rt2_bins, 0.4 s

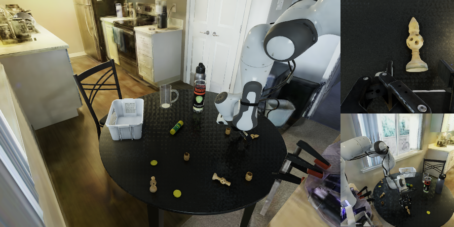R 474 -179 17, -23 -54 -81, -92 40 -1, 69. Camera 90 678 722, 65 -52 -55, -63 -78 1

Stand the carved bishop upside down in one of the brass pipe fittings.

0 128 128 128 128 128 128 55
